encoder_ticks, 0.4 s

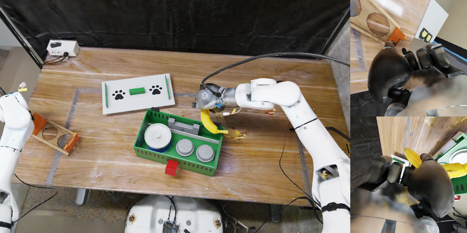R joints 0 -46 -49 -85 -57 58 17, 597 -104 179, 34 -11 -94, -37 -93 -3, 26, tips -27 -144 238, -27 -180 240, -7 -144 142, 13 -146 137, 32 -150 128. L joints 27 57 27 -76 46 43 -55, 555 622 102, -17 -5 -98, 41 91 -11, 27, tips -33 150 231, -33 186 232, -12 153 144, 5 159 133, 24 162 123. Camera 111 -8 1038, 46 2 -89, 5 -100 0
2051,1524,1487,1084,1405,2705,2245,26,-27,-144,238,-27,-180,240,-7,-144,142,13,-146,137,32,-150,128,2352,2692,2358,1179,2566,2538,1417,27,-33,150,231,-33,186,232,-12,153,144,5,159,133,24,162,123

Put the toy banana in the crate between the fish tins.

2080,1515,1441,1041,1355,2764,2144,0,-27,-144,238,-27,-180,240,-7,-144,142,13,-146,137,32,-150,128,2352,2692,2358,1179,2566,2538,1417,30,-33,150,231,-33,185,232,-12,153,144,5,159,133,24,162,123
